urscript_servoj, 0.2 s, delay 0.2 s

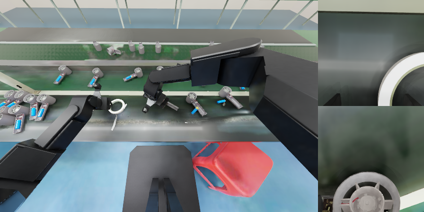R joints -73 3 106 -78 -32 57 59, 519 28 36, 28 -10 -95, 55 83 7, 94. L joints 3 -42 -18 105 38 24 -68, 496 344 27, 43 3 -90, 1 -100 -2, 57. Torso joints 87. Base. Camera 217 21 511, 48 -1 -88, -1 -100 1
servoj([-1.2698, 0.0539, 1.8560, -1.3554, -0.5510, 0.9926, 1.0324]) # right
rq_move(14) # right
servoj([0.0569, -0.7326, -0.3202, 1.8296, 0.6677, 0.4217, -1.1792]) # left
rq_move(109) # left
set_torso([0.087])
set_base([0.000, 0.000, 0.0000])

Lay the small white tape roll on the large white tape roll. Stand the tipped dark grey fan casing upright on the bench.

servoj([-1.2584, 0.0506, 1.8599, -1.3367, -0.5270, 0.9949, 1.0092]) # right
rq_move(115) # right
servoj([0.0641, -0.7247, -0.3256, 1.8065, 0.6698, 0.4114, -1.1694]) # left
rq_move(210) # left
set_base([0.000, 0.000, 0.0002])
